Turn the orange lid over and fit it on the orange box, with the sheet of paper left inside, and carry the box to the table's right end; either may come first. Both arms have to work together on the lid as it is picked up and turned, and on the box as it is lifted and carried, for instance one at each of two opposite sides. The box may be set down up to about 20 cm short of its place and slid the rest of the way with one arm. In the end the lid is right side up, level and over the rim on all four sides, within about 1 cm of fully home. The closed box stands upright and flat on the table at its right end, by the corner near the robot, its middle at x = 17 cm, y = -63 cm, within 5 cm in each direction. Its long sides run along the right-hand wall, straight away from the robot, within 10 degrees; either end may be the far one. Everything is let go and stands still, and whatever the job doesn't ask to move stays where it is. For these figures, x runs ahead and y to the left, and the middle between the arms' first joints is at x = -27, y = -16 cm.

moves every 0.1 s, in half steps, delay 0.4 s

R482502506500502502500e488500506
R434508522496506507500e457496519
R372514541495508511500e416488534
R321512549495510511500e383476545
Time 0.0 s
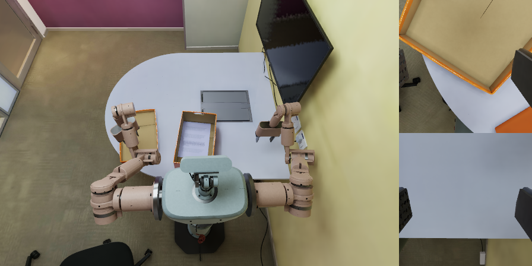C562 R611811398501600497600499503083e629775355 L400806395497600505573499568082e426774350

R287504544494510507500e362460547
R277496533498506502500e353446540
R288490519503502495500e356440529
R320486506506502491500e371440516
R363484499508500492500e400448506
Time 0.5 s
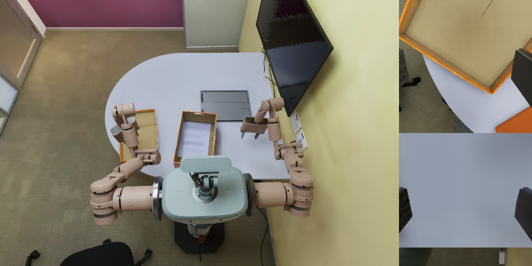C562 R577815407494600494600506493083e611770361 L400806395497600505573499568082e426774350

R417488495505500495500e440466501
R466492496e476486499
R492496498
hold
hold
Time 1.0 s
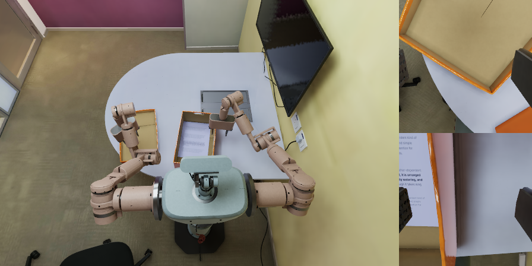C562 R536813410499600499600501490083e584758366 L400806395497600505573499568082e426774350

hold
L499500504502504500500e498500500
L500500518504514501500e492502500
L502502535508526502500e485502501
L503502550512538503500e477504501
L509502561513548505500e469504501
L517504571515558506500e463504502
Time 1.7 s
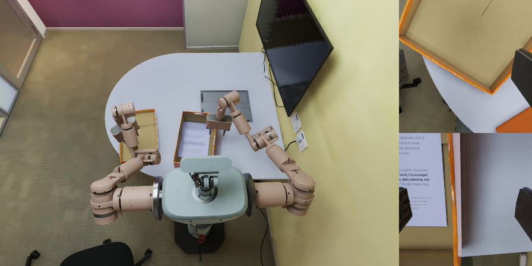C562 R536813410500600499599500490083e582757366 L400806398497600508578498563082e424775350

L528508574516566504500e459504501
L541510573516572504500e453504500
L555514566516576504500e449504499
L565518556516580502500e448504496
L575522542515580497500e448502496
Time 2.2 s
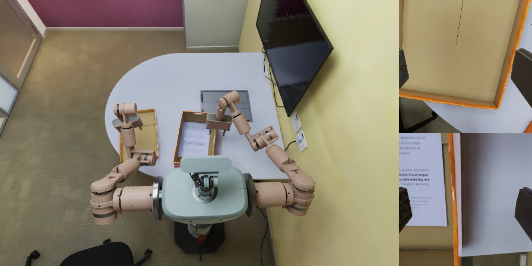C562 R536813410500600499599500490083e582757366 L406806417502597522599495512082e416775350

L584526527513578495500e446500494
L588530510512576492500e444498493
L588534493510572490500e446498492
L584534480511566488500e449498490
L577534468509560486500e449496488
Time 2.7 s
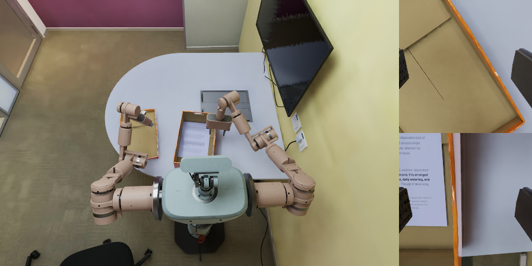C562 R536813410500600499599500490083e582757366 L424811429521593529584498445082e404776350

L570532461506552483500e453494489
L563528457504544482500e457494490
L551522456504538482500e459494491
L540518460504530482500e463494490
L532516466504524484500e469496491
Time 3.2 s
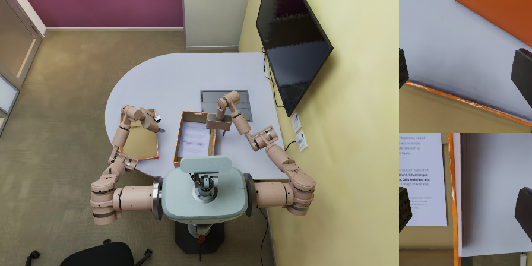C562 R536813410500600499599500490083e582757366 L447819423547587517536499407082e391775348

L525514473503518488500e477496493
L515508479502510492500e483498494
L507504487501506496500e489498495
L501502496e496498499
hold
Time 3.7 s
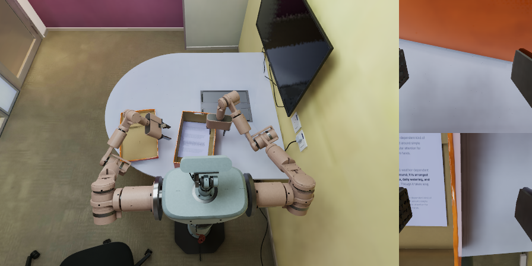C562 R536813410500600499599500490083e582757366 L459823413563577505507500400082e383774346

hold
hold
hold
R496510501500498500483 L506504499500500500460
R493522503500498500483 L513506499500500500460
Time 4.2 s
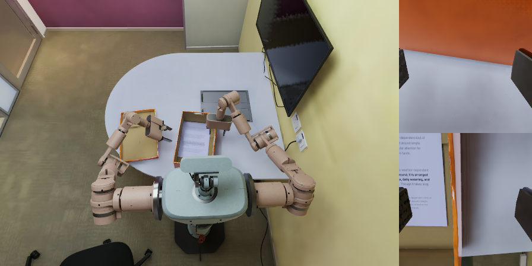C562 R536813410500600499599500490083e582757366 L460824412564577504505500400082e381774345

R491526502500500500484 L515506499500500500460
R493526503500500500488 L517506498500500500460
R496514501500500500495 L511504498500500500472
R498514500500500500488 L508504500500500500489
R498520500500500500489e510502502 L511504498
R500516500e511498505 L511504498
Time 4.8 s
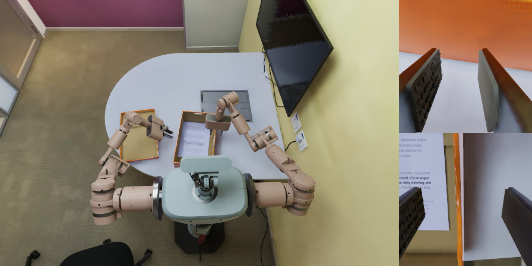C562 R534816412499600500599501490058e581758366 L462825412564577504505501400010e383774345

R504514501500498500488 L508504500
R502514502500500500488 L510502500
R500516500500500500495 L511502498
R500512500 L507502497
R500510498500500500487 L504504499
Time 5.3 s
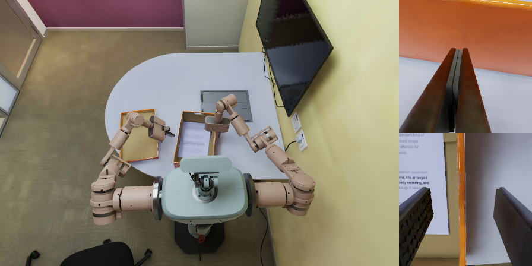C562 R534821411499600499600501490041e582759365 L464826412564577504505501400000e384775345

R500512500500500500487 L506504499
R500512500500500500495 L506502499
R502510500 L506502499
R502510498e509496506 L506502499
R500508498e509494506 L504502501
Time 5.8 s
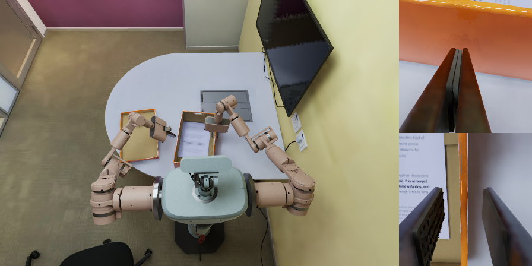C562 R533823411499600500600501491026e582760365 L466827412564577504505501400000e385775345

R502502500500500498475 L504500501
R502500502500500498475 L506500499
R500500500 L506500499
L506500499
L504500499
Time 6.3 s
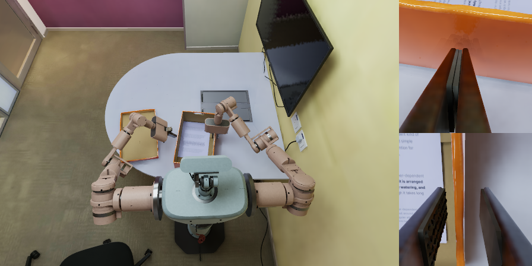C562 R534826411499600499600501490003e583760365 L468827411564577504505501400000e386776346

L504500499
L506500499
L506500499
Re509494506 L504500499
Re511492507 L504500499
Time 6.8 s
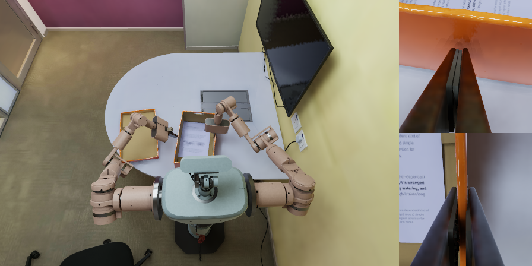C562 R534826411499600499600500490003e584759365 L469827411564577504505500400000e387776346

L506500499
L506500499
L506500499
L506498499
L504498499
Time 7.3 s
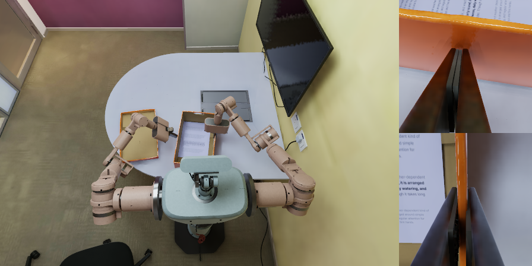C562 R534826411500600500600500490003e584759366 L470827411564577504506501400000e387776346

hold
L504500499
hold
hold
hold
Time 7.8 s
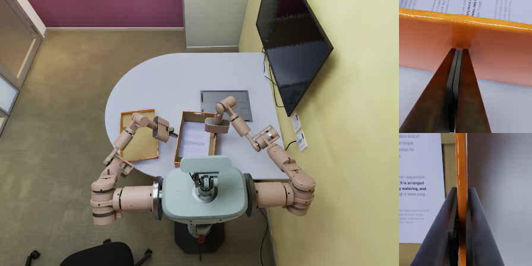C562 R534826411500600500600500490003e585758366 L470827411563577504506501400000e388776346

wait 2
R500496502 L506496499
R500494500 L511492498
R500486500 L509484498
R498478500 L506476499
R506476501 L513474499
R513476505500500502497 L519474498501500496500
R509484504 L515482499
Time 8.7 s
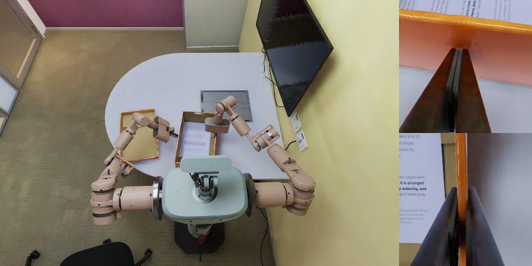C562 R535825411501600499600499491003e585758367 L471827411563578504506500400000e388776346

R511484505500500500497 L517484498
R518482504500498500497 L523482497498500498500
R514486503 L519486496
R503494503 L511492498
R500498502 L504496499
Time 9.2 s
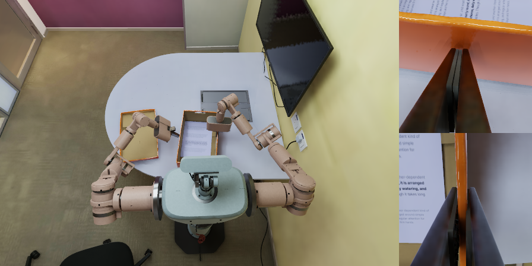C562 R538820411501600499600499493003e587756368 L474822410564577504506500400000e389775347

Re509496504 L504498501
L504498501
L502496498
L502496498
hold
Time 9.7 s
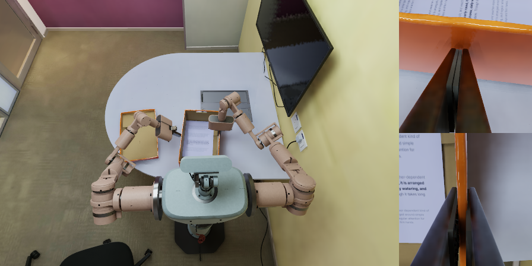C562 R540819412501600498600499494003e589756369 L476821410565576503506499400000e390775348

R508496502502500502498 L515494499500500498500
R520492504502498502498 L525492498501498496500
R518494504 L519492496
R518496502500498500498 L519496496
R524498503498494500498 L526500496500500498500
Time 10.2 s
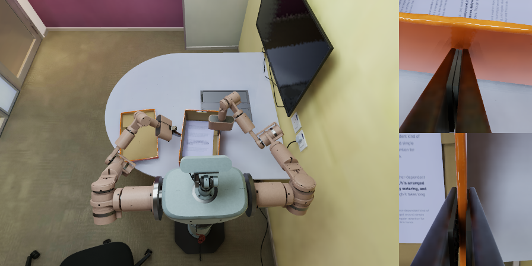C562 R541818412501600499600499494003e590756369 L477820410565576504506500400000e391775348

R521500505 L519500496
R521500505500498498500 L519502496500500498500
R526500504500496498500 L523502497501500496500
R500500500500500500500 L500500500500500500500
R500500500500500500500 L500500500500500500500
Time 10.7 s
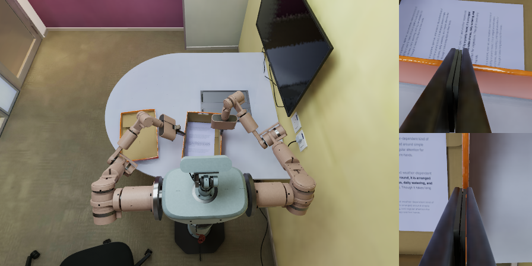C562 R545817413499600500600501496000e594756370 L484817410567574505507501400000e393776348

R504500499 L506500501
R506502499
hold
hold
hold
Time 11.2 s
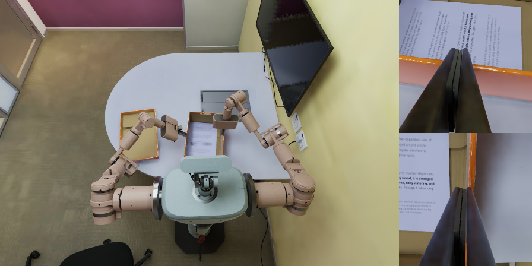C562 R546816414500600499600500497000e595756370 L486817409569572505507501400000e394777348

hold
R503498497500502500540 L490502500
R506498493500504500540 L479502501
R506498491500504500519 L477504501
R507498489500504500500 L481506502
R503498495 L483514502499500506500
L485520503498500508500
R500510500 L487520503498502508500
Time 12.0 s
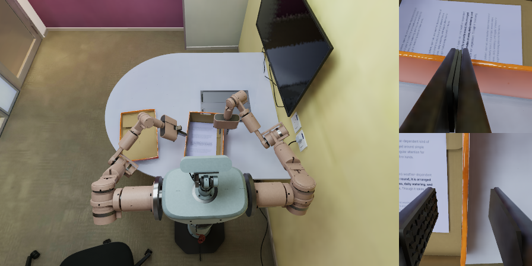C562 R548816413500600500600500495040e597756370 L483818409569572505506501400000e393777347

R500520500 L491520502499502506500
R500516498 L496512501
R500514498 L498512500
R500516500 L500516500
R500514500 L502514500
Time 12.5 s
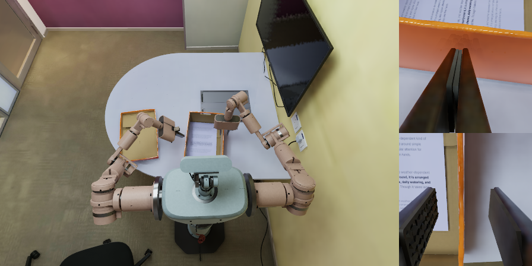C562 R547817412499600500600501494040e597758369 L480823409565576503506499400000e392776347

R500514500500500500490 L504512499
R500516500500500500490 L506512499
R500514498 L506510499
R500510498 L504508499
R500510500500500500491 L504504499
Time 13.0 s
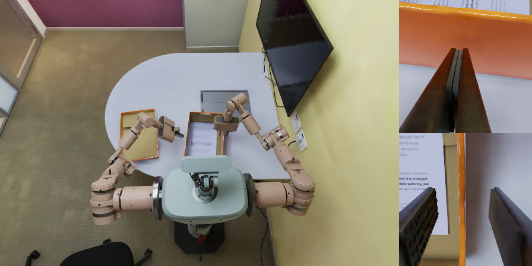C562 R547821412499600500600501494033e598760368 L480826410565576504506500400000e393777347

R500510500500500500491 L504502499
R500510500 L506500499
R500510500 L504500499
R500508500 L504500499
R500506500
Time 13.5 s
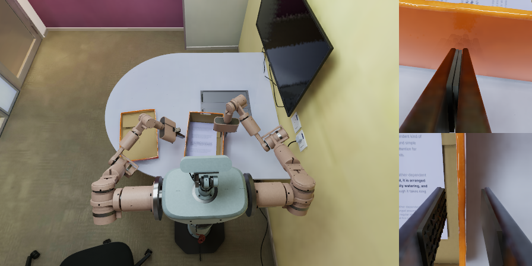C562 R547824412499600500600501494023e598761367 L481827410565576504505500400000e394777347

R500504500498500500477 L504500501
R500502498498500500477 L506500499
L506500499
L504498499
L504500499
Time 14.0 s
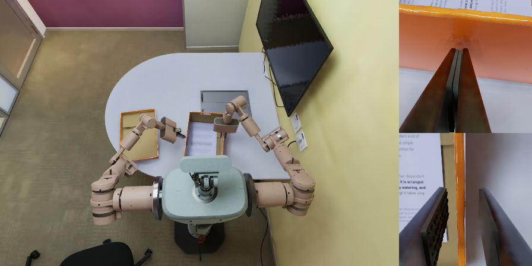C562 R548826412499600499600501494003e598761367 L482827410565576504505500400000e395777347

L504500501
L504500501
L504500499
L506500499
L506500499
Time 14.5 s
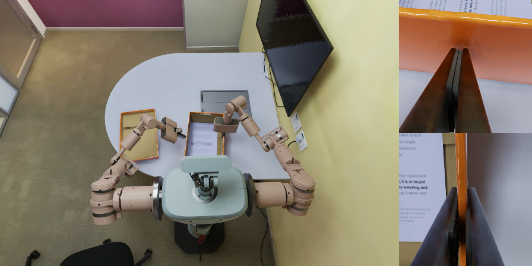C562 R548826412499600499600501494003e598761367 L484827410565576504505500400000e396777347

L506498499
L506498499
L504500499
hold
hold
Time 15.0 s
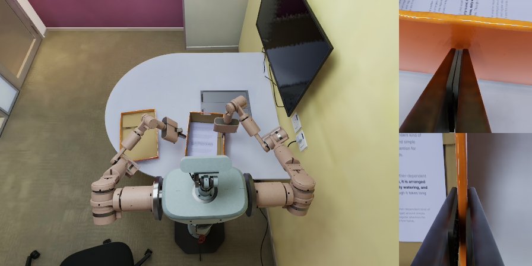C562 R548826412500600499600500494003e598761367 L484828410564577504506500400000e396777348

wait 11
R500496500 L504494499
R500492500 L506492499
R500484502 L504484499
R500478502 L504476499
R506476501 L511474498
R511474505502498500498 L515476497
R509482504 L511482498
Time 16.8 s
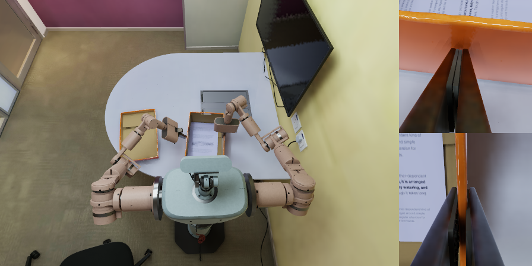C562 R549824412501600498600499494003e598761368 L485826409564577503506499400000e397777348

R513484505500498500498 L515484497500500498500
R517482506500496500498 L521482497501498496500
R513484505 L517486498
R505494503 L506494499
hold
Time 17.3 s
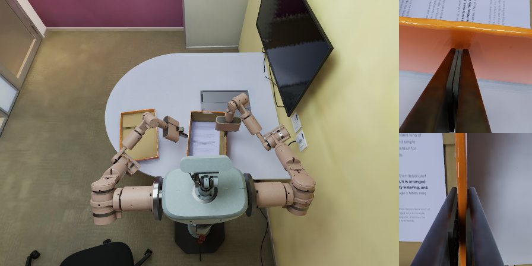C562 R552819412501600499600499496003e600759369 L488821409565576504506499400000e398776349

hold
hold
R510494502500498502498 L513496497
R521490505500496502498 L523492497501500496500
R515492506 L519494496
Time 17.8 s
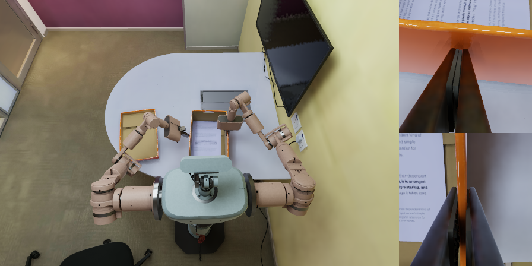C562 R554818413501600499600499497003e602758369 L490820409565576504507500400000e399777349

R517498506500496500498 L519498496
R523500505 L525500498499500496500
R520500504500496500498 L521498497
R520500504 L521498497
R523500505500496500498 L528500496501500496500
R518500504 L521500497
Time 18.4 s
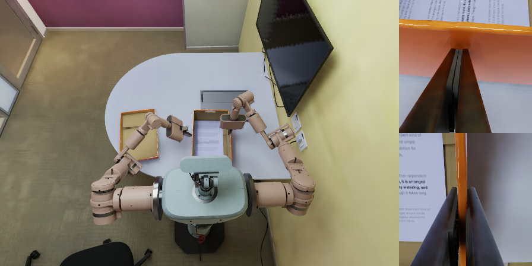C562 R559817414501600499600499500003e606758370 L495819408567574504506500400000e401777349

R518500504500496500498 L521500497501498496500
R523500505500494500498 L526500496
R520500504 L521500497
R518500504 L521498497499500496500
R521498505500496500498 L525498498
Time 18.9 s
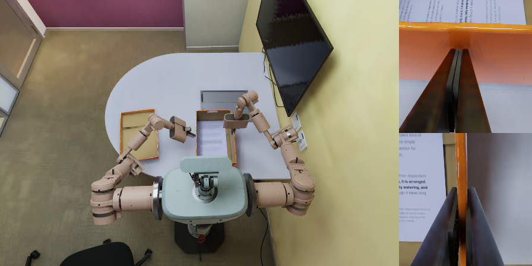C562 R564817415501600499600499502003e609758370 L500818408569572505507501400000e404778349

R518498504 L521500497
R520500504500496500498 L521500497501500496500
R523500505500494502498 L526500496
R518500504 L521498497501500496500
R518500504500496500498 L521498499
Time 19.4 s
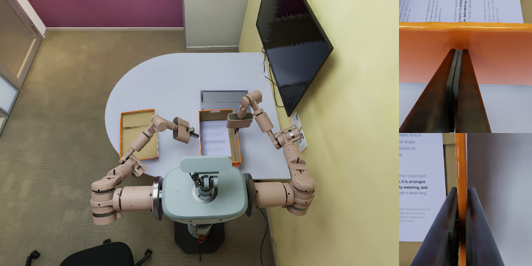C562 R569817416501600499600499506003e613757370 L506819407571571505507500400000e407779348

R521500505 L525500498499500496500
R518500504500496500498 L521500497
R518500504500494500498 L521500497501498496500
R521500505500494500498 L528500496
R518500504 L521500497e499496504
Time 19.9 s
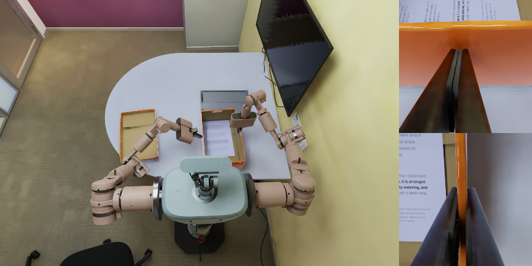C562 R575817417501600499600499510003e618757369 L513819406573568505507500400000e411780347

R518498504500496500498 L521498497501500496500e497494505
R521498505500494502498 L523500497
R515500506 L519500496499500496500
R518500504 L521500497
R521498505500496500498 L525500498501500496500
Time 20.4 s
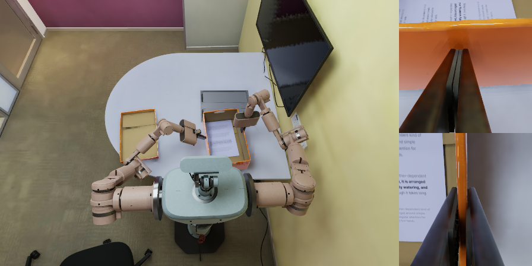C562 R581817419502600498599499514003e622756369 L519819405575566506508500400000e413781347

R516498504 L521498497
R516500504500494500498 L521500497500500498500e499494506
R521500505500494500498 L526500496499500496500e500494508
R516500504 L517502496
R516498504500496502498 L519500498500498498500
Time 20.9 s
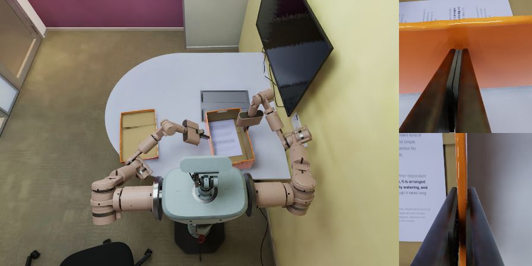C562 R586817420502600499599499517003e625756369 L524819404577563506508500400000e415781347

R521498507 L526500496501498496500
R516500504500496500498 L522500495
R516500504500494500498 L521500497e500492508
R521500505500494500498 L527500498501500496500e502492509
R516498504 L519500498
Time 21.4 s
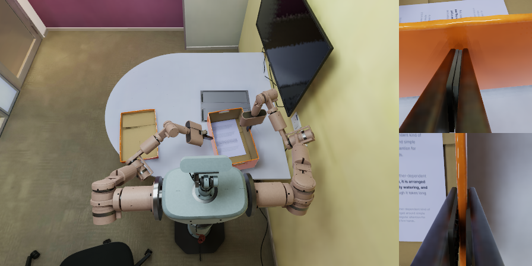C562 R590817421501600498598499519003e628755368 L529819404579561507509500400000e417781347

R514502503500496502498 L517504496
R516506504 L521506497501500496500
R514506503500496500498 L521506497
R512508501 L517508498
R510510500 L515510497
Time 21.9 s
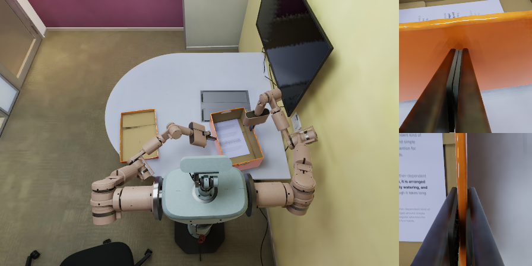C562 R595817422502600499597499523003e631754368 L535819402580559507509500400000e419780347

R508512502500498502498 L515508499500500498500
R508510502 L513508499
R506508499500498502498 L509508498
R504510499 L508508500500500498500e497498503
R502510500 L508510500e495498503
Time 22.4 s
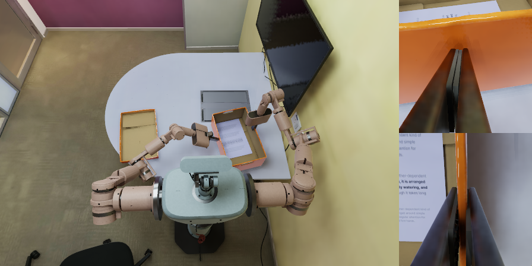C562 R599819424502600499597499525003e633754367 L539821402581558508509501400000e422781347

R502508500500498500498 L504510499
R502506500 L504506499
R500506500 L504506499498500498500
R500506500 L504506499
R498506500 L502506500
